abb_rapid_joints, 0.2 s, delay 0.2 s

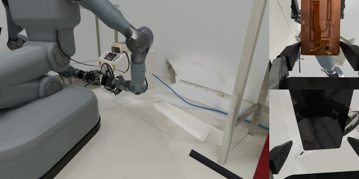R joints -63 39 -23 70 -45 40 34, 344 -173 155, 53 82 -23, 51 -9 85, 101. L joints 42 -55 47 -79 -139 37 15, 264 -133 211, 4 -99 -13, 54 -9 84, 72. Camera -752 -733 599, 88 31 -37, 34 -94 0
T_ROB_R: MoveAbsJ [-63.0,38.9,-23.4,70.1,-45.2,39.7,33.8], vmax, fine, tool0;
T_ROB_R: g_MoveTo 101.4;
T_ROB_L: MoveAbsJ [42.3,-55.4,47.2,-78.8,-138.6,37.4,14.7], vmax, fine, tool0;
T_ROB_L: g_MoveTo 72.5;

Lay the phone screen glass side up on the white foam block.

T_ROB_R: MoveAbsJ [-62.4,38.9,-24.2,70.0,-45.0,39.5,33.8], vmax, fine, tool0;
T_ROB_L: MoveAbsJ [40.3,-55.0,50.0,-78.8,-139.2,36.7,15.9], vmax, fine, tool0;
T_ROB_L: g_MoveTo 57.9;
